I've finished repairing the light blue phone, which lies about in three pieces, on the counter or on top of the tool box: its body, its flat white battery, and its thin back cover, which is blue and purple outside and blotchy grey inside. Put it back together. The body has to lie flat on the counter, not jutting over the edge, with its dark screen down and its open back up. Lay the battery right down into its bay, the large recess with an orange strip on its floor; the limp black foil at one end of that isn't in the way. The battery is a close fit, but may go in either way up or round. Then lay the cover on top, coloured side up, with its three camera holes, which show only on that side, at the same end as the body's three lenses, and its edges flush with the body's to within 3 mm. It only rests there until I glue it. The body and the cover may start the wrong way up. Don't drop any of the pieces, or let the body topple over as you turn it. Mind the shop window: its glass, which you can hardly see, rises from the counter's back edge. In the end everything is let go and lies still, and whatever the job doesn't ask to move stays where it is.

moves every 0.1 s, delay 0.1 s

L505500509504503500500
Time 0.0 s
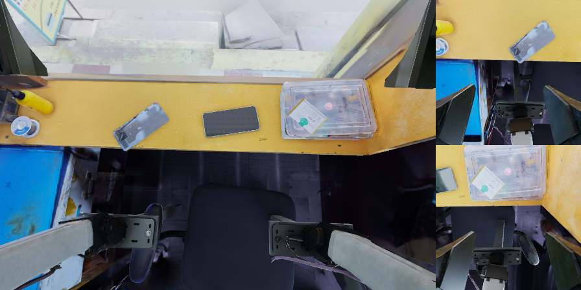C578 R575574288507588547600496491087 L421572293500587549600503494087

L510499517508506500500
L523507521511513500500
L537511521513519500500
L554519517513527499500
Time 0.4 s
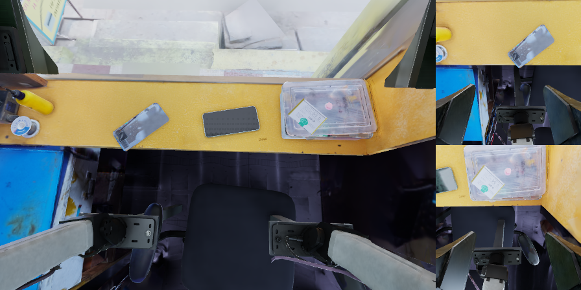C578 R575574288507588547600496491087 L424577296503587550599503489087

L563521515515531498500
L570525514515534498500
L572527515515535497500
L574526516515536496500
